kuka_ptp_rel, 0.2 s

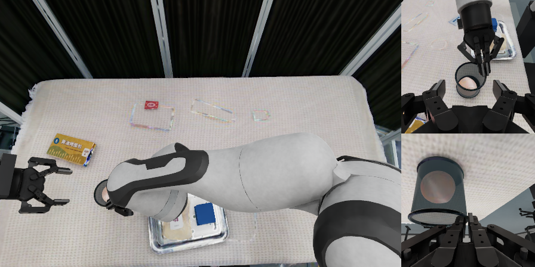R joints -8 45 59 -127 44 165 19, 318 271 99, -30 70 -65, -93 -37 3, 5. L joints 24 -5 16 -145 -38 108 99, 345 369 200, 11 -71 -70, -99 -16 0, 71. Camera 225 2 857, 41 1 -91, 4 -100 1

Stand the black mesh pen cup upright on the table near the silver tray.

R: PTP_REL {A1 0.02, A2 0.15, A3 0.08, A4 -0.07, A5 -0.06, A6 0.41, A7 -0.30}
R: GRIP(27.9)
L: GRIP(31.1)
